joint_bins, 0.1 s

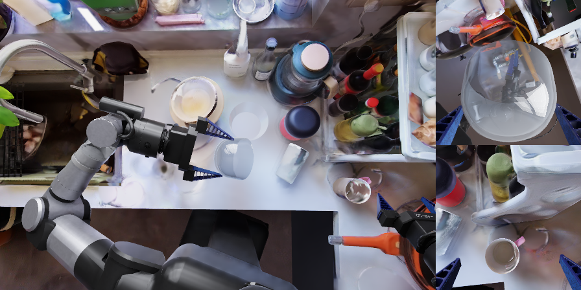R joints 44 -96 -67 -136 -95 63 -64, 346 -318 510, 55 15 -82, 27 -96 1, 103. L joints -1 61 8 -117 138 66 7, 291 124 523, 13 -97 -20, 92 4 40, 101. Camera 285 108 1149, 4 7 -100, 35 -94 -5

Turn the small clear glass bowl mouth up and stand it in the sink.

128 128 128 128 128 128 128 255 126 123 129 128 124 129 124 146
